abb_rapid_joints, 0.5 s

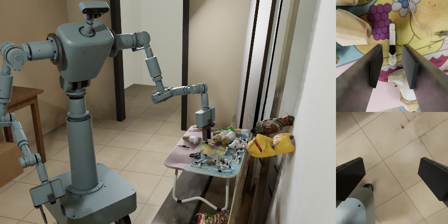R joints 115 -78 -88 -79 17 50 -6, 444 -396 -202, 35 1 -94, -1 -100 -2, 88. L joints -140 -80 100 -95 -11 102 -21, 647 483 41, 11 2 -99, 17 -99 0, 30. Base. Camera 1851 -856 855, -71 61 -34, 65 76 0
T_ROB_R: MoveAbsJ [115.3,-77.6,-87.6,-78.7,16.7,50.4,-5.6], vmax, fine, tool0;
T_ROB_R: g_MoveTo 87.6;
T_ROB_L: MoveAbsJ [-139.7,-79.5,100.3,-95.2,-10.9,102.5,-20.7], vmax, fine, tool0;
T_ROB_L: g_MoveTo 29.6;
Set_base [0.0,0.0,0.0];

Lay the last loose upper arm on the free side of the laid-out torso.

T_ROB_L: MoveAbsJ [-138.8,-79.8,100.5,-91.7,-10.4,98.7,-20.6], vmax, fine, tool0;
T_ROB_L: g_MoveTo 0.0;
